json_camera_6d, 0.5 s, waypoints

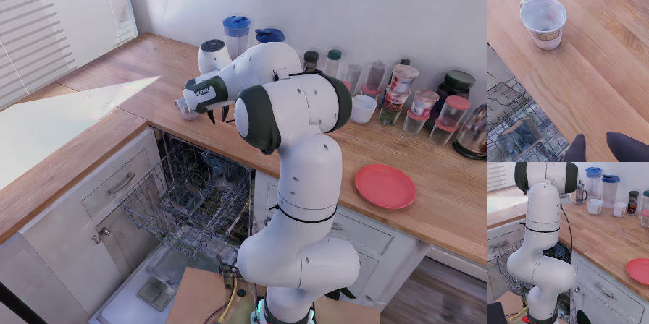R -92 -157 1219, -2 51 86, 94 -28 19, 30. Camera 871, 0 -71 -71
{"arm": {"position": [-0.092, -0.157, 1.219], "rotation": [-0.338, -0.816, 0.469, 0.941, -0.282, 0.189], "gripper": 0.030}}

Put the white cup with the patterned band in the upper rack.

{"arm": {"position": [-0.250, -0.245, 1.316], "rotation": [-0.596, -0.755, 0.273, 0.800, -0.532, 0.277], "gripper": 0.029}}
